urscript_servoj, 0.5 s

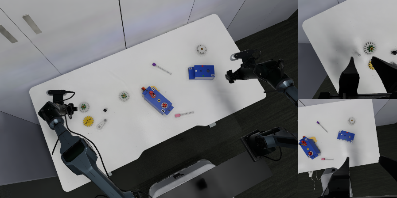R joints -8 80 -48 0 42 0, 301 -344 277, 31 -5 -95, -12 -99 2, 84. L joints 17 149 -119 -12 51 46, 530 431 93, 24 -9 -97, -38 -92 0, 52. Camera 132 192 1229, 23 -13 -96, -43 -90 2
servoj([-0.1404, 1.4027, -0.8428, -0.0047, 0.7324, -0.0044]) # right
rq_move(40) # right
servoj([0.2890, 2.5951, -2.0749, -0.2153, 0.8911, 0.8087]) # left
rq_move(123) # left

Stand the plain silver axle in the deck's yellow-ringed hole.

rq_move(37) # right
servoj([0.2797, 2.6507, -2.1012, -0.2175, 0.8588, 0.8058]) # left
rq_move(180) # left
